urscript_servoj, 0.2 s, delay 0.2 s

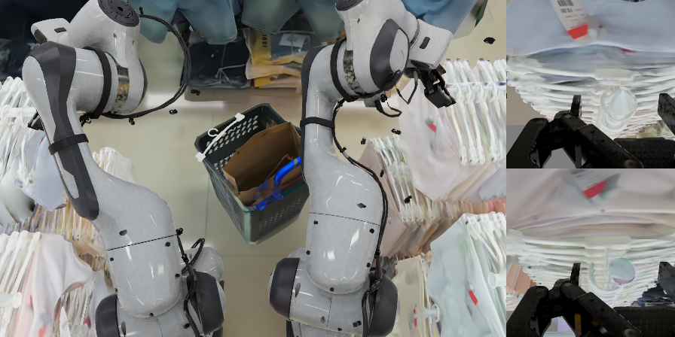R joints -22 -35 11 -105 -36 85 65, 329 -397 1292, 5 -70 -71, 100 7 0, 76. L joints 19 -41 -4 -109 41 82 -69, 248 445 1295, -6 69 -72, -100 -8 1, 76. Camera -256 -22 1996, 48 3 -88, 3 -100 -1
servoj([-0.3808, -0.6045, 0.1972, -1.8352, -0.6357, 1.4916, 1.1310]) # right
rq_move(34) # right
servoj([0.3306, -0.7105, -0.0631, -1.9036, 0.7160, 1.4355, -1.2086]) # left
rq_move(35) # left

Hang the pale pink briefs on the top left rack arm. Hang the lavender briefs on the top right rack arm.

servoj([-0.3856, -0.5976, 0.1449, -1.8610, -0.6412, 1.5529, 1.1016]) # right
rq_move(62) # right
servoj([0.3352, -0.7099, -0.0119, -1.9323, 0.7324, 1.4927, -1.1890]) # left
rq_move(62) # left
